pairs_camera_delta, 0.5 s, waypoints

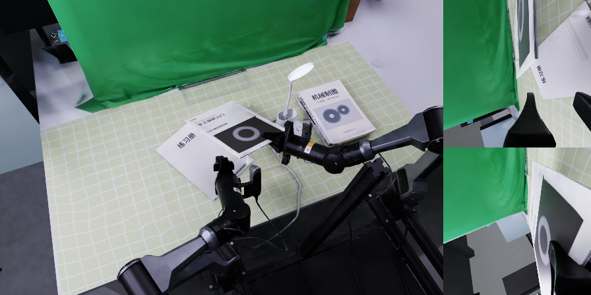R 139 -34 1029, -81 -31 50, 4 82 57, 3. L -2 58 958, -19 -50 85, 5 86 52, 51. Camera 1040, 0 -51 -86

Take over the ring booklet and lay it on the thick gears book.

R: position x=+12 y=-48 z=-77 rotation rx=+1.8 ry=-10.9 rz=+4.6 grip=-3 | L: position x=+4 y=-1 z=+0 rotation rx=-0.1 ry=+1.5 rz=-0.4 grip=+1
